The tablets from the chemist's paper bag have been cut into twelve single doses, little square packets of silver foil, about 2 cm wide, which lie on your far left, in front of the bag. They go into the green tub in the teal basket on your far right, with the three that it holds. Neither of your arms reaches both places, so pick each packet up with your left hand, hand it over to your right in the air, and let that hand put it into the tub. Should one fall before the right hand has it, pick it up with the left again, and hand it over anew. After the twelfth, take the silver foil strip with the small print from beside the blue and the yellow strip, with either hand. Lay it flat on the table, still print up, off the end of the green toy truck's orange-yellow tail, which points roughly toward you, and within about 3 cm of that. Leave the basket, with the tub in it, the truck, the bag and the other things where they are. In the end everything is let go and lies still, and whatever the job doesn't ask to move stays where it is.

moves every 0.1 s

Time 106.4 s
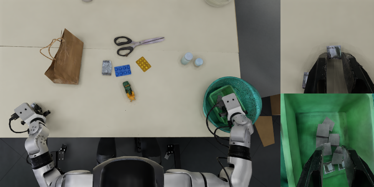C580 R604702274511585552588467534021e581652210 L397712271455565561580499560018e433680202

hold
hold
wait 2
L501494500
L501487500
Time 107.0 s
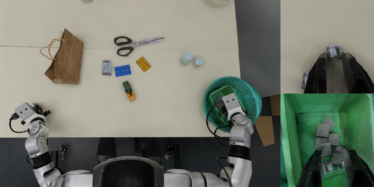C580 R604702274511585552588467534021e581652211 L397712271455565561580499560018e434680203

R498485500501500502500 L513473501503504500500
R496470500503499504500 L523459503506508502500
R487451503508497511500 L540458506511516503500
R479442506513495518500 L552462507515522504500
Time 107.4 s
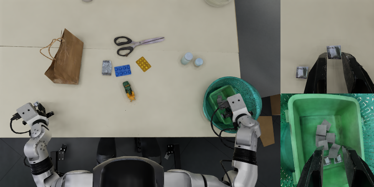C580 R603695273508585552589470535021e581647209 L405703271460562567585498553018e433679200

R459444509514494524500 L562471508518526504500
R443447513515492526500 L568473511520527505500
R427467511510490528500 L571478510519528505500
R422484508506489529500 L573480510519529505500
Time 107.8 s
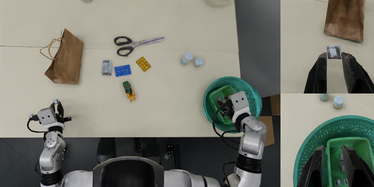C580 R587678277481574564591490539021e581645206 L427695273482546587597493524018e438680190

R420495506501488529500 L573482508519529505500
R421502502497487529500 L574483507519529505500
R424505499492485528500 L574484505519528505500
R426508496489484527500 L576486504519529504500
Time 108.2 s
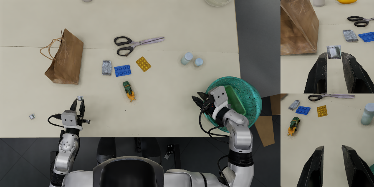C580 R560675280449561561583517553021e581650210 L451690276511526596599498489018e441680187

R430509494486484526500 L576487502519529504500
R433510492485483525500 L576488501518529504500
R437511490483482524500 L576489500517529504500
R440510491483482522500 L575490499517528503500
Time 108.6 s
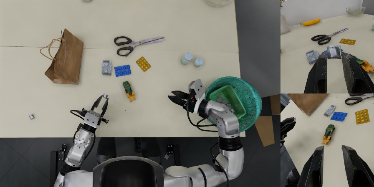C580 R534676280420547538559548565021e578656221 L480685278546504589588511454018e443685194

R447511491482483519500 L571492498515526503500
R451510492483484517500 L568494497513524503500
R458511494487489512500 L557495497508516502500
R462511496492492507500 L549497496504510501500
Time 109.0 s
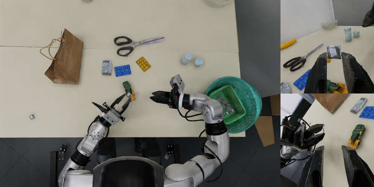C580 R518679279408536518539567563021e573662231 L501682279566494575574523437018e447689204

R470509498496496503500 L530499496501504500500
R474505499498497503500 L515500496
R479503499499498502500 L505500497
R480501499499498502500 L504498497
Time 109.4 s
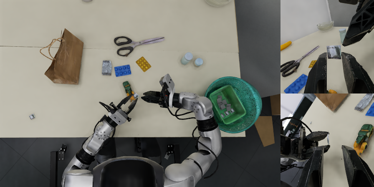C580 R511682279408536515537569562021e569666234 L506682278567494574573524436018e449690206

R483499499 L504498497
R485499499500498503500 L504498498
R488498498500498502500 L503497498
R490497498 L502497499
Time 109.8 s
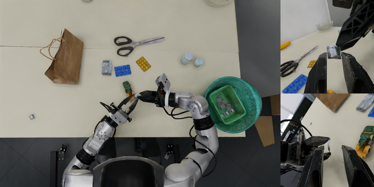C580 R507684280408536515538569562021e567667236 L506682278568494573572523435018e450690206

R493496498500498502479 L501498499
R494495496500497503479
R495496498501498502491
R497498500 L501498499
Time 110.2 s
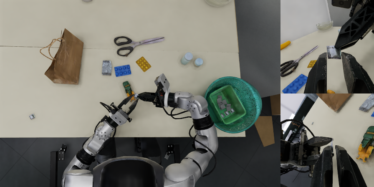C580 R506683279407535514535570562003e567667236 L506682278567494574573523435018e450690206

R497498500 L501498499
R497498499
R498499499
R498499499
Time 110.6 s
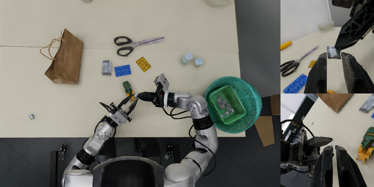C580 R506683279407535514535569563003e567667236 L506682278567494574573523436018e450690206

R498499499
hold
L500499499500501500514
L500499499500501500511
R508499499500501499498 L487501493499500500507
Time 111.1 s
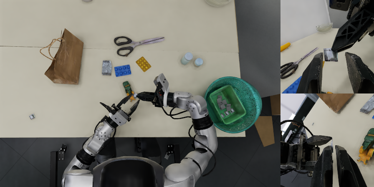C580 R506683279407534514535569563003e567667236 L506681277568493573572523434028e449690205

R517498500 L473506487497497500500
R528495500504505495498 L453508489493489499500
R535494501506508492498 L442507494490483498500
R547492502511513487498 L431508501487477498508
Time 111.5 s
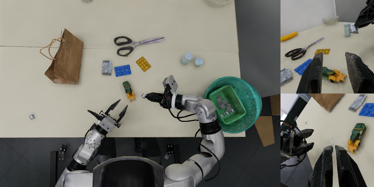C580 R516683279411541522545563563003e572664230 L492684272560499580579516441030e444685195

R553487503514516485498 L424510504484475498508
R562484504516518481498 L421512506483473499505
R565481505517517480498 L419513505482473499500
R571480506517517478498 L419514502482473499500
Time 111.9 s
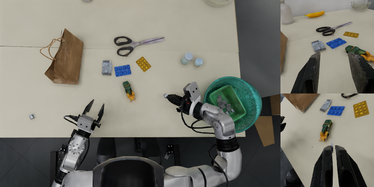C580 R535681279426553542567545560003e579657219 L470687273538512592592505461036e441680187

R576482506516517476498 L419516499481473498500
R582481506514516475498 L419517493481473499500
R585482505512515474498 L419518489481473499500
R588487502508514475498 L420520482480473499500
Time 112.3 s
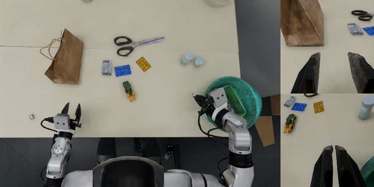C580 R561678279452563561585517550003e581650208 L445692272512530595599496489036e438675183

R589490500506513475498 L419521478480472499500
R589497498501511475498 L421522472480472499500
R589504495498510476498 L422521468480472499500
R576521493494509478498 L428519468481474500500
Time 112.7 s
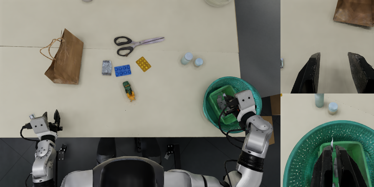C580 R594677279482570569592488537003e581646208 L419700264484553583597493523036e435671182

R564537490491508481498 L434517469483476500500
R541542490490505485498 L444513473487481500500
R529544489490504488498 L451510476489485501500
R517531489492503493498 L467504484493490502500
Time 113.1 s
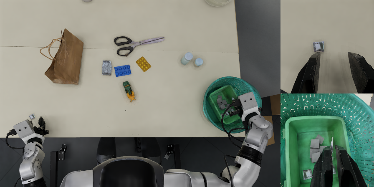C580 R606690278495577564591478534003e581648211 L403705256470564571591496542036e433669183

R511514492495502495498 L479500490496494502500
R508503494497502496498 L487498494498496502500
R506500495498501497498 L488498494498497502500
R506499497 L489497494498497502500
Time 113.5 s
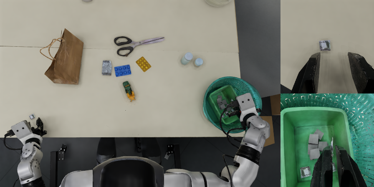C580 R607692277497579562591476534003e581649212 L402706256469565570590496543036e432669183

R506498497 L489497494498497502500
R505498498 L491498495499497502500
R503499498 L494499497
R502499499 L497499498
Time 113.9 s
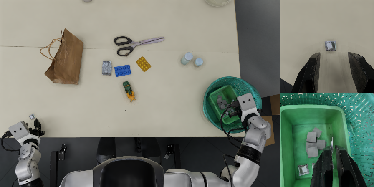C580 R608692276498579561591475534003e581649212 L400705255467565568589498545036e432669183

hold
hold
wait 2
R502507501498501498498 L498506505
R503514502496502495498 L496512509
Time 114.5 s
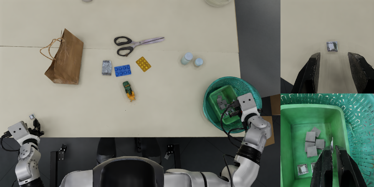C580 R608692276499579561591475534003e581649212 L399705255466565568589498546036e432669183

R503521501494502493498 L494518511
R502526499492502493498 L494519510
R501524499492502493498 L496516506
R500522499493502494498 L498512504
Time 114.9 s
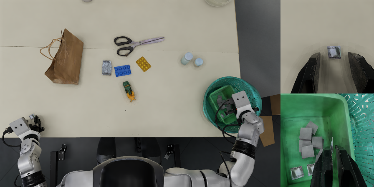C580 R610699277509583554589469533003e580652215 L397711258466565568589498547036e431672188

R500515498495501496498 L500508502
R499509499497500498498 L501505502
R499504500499499499520 L502503501500501500475
R498503500500499500520 L502502502500501500475
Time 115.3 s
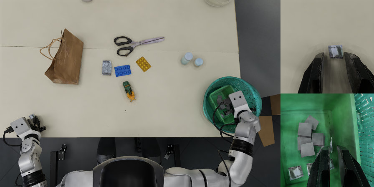C580 R610702276512585552588467534014e580652215 L396712258465565568589499546022e431672188

R498502501500499501514 L502502502500500500486
R498502501 L502502501500500499495
R498501501 L502502500500500499495
R499502499 L501502500499500499495
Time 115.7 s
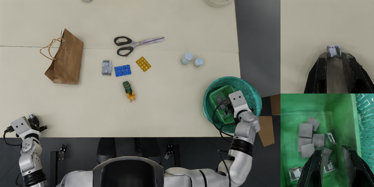C580 R610702277511585552588468534022e580653216 L397712259466565568589499546017e431672189

L501501500499500500504
hold
hold
hold
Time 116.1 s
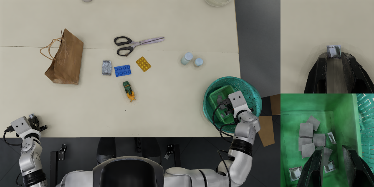C580 R610702277511585552588468534022e580653215 L397712259465565568589499546017e431672189

hold
L501494500
L500487499
R498484500502500501500 L511473503503503500500
R496469500503499503500 L519461508507506501500
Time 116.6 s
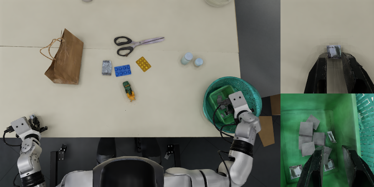C580 R610700276511585551588468535022e580651215 L400709258468566568590499544017e431671187

R487448503508497510500 L538458517512513502500
R479437507513496516500 L549460521516518503500
R457442510514494522500 L560467526519522503500
R438448514515492526500 L565472528520524503500
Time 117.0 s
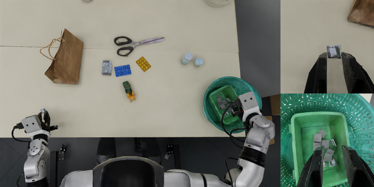C580 R602684276494580559592481535022e581644210 L417697265483553583597495523017e433670184

R423464515513490528500 L569479527520525504500
R419477513510489527500 L571482525520525504500
R417490508504488527500 L574483521520526504500
R416495504499486527500 L576483517520526503500
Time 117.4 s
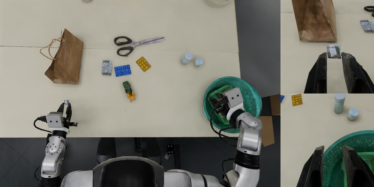C580 R578677280466568565589503545022e581646208 L438693272505536593600496496017e436674184

R419500499494485527500 L577484512520526503500
R421504496491484527500 L577484509520526503500
R426506493488484526500 L578485506520526503500
R428508490485483525500 L579487504519526502500
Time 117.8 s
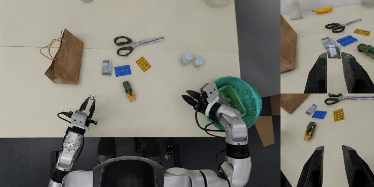C580 R547675281432554550572535561022e580652216 L467687277536514592593506463017e439681190

R433509489483482523500 L580487502518527502500
R436510489482482522500 L580488500518527502500
R444511491482483519500 L574489498516523502500
R449509492484484517500 L569490498514520501500
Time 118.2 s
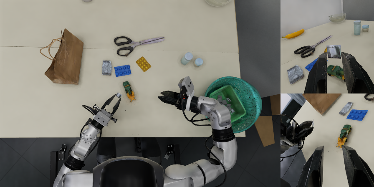C580 R524677279412540525546561565022e576659227 L492684278560498580579519441017e444687200

R457509495489489511500 L557491497509514500500
R462511497492493506500 L548493497505509500500
R470508499496497503500 L529495496502504499500
R475505501498498502500 L516496497
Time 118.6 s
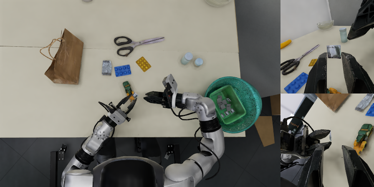C580 R513681278408535515536569563022e571664233 L505683278567495574573522435017e449690206

R481503501 L507495497
R482501501 L506494498
R486500501 L506493498502502498500
R488498500 L506493497502502498500
